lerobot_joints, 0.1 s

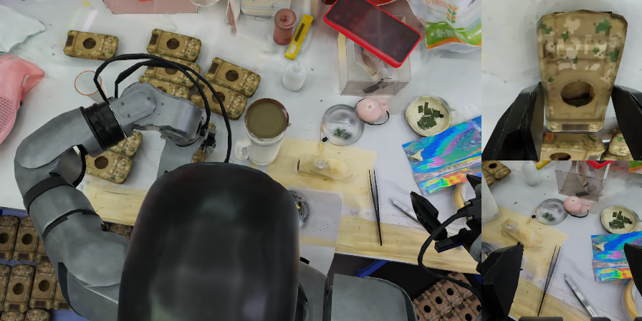R joints 21 -38 -71 -48 28 72 74, 168 -277 175, 75 34 -56, 39 -92 -3, 80. L joints -65 54 -64 -6 34 -47 -74, 244 100 22, 9 -1 -100, 20 98 1, 50. Camera 34 -6 743, 25 3 -97, 10 -99 0
{"right_j1.pos": 20.6, "right_j2.pos": -37.8, "right_j3.pos": -71.1, "right_j4.pos": -47.6, "right_j5.pos": 28.0, "right_j6.pos": 72.4, "right_j7.pos": 73.5, "right_grip.pos": 100, "left_j1.pos": -65.5, "left_j2.pos": 53.6, "left_j3.pos": -63.6, "left_j4.pos": -5.6, "left_j5.pos": 34.0, "left_j6.pos": -47.0, "left_j7.pos": -74.3, "left_grip.pos": 63}

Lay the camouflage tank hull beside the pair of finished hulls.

{"right_j1.pos": 20.6, "right_j2.pos": -37.8, "right_j3.pos": -71.1, "right_j4.pos": -47.6, "right_j5.pos": 28.0, "right_j6.pos": 72.4, "right_j7.pos": 73.5, "right_grip.pos": 100, "left_j1.pos": -67.0, "left_j2.pos": 54.7, "left_j3.pos": -63.7, "left_j4.pos": -7.0, "left_j5.pos": 29.7, "left_j6.pos": -46.7, "left_j7.pos": -76.7, "left_grip.pos": 48}
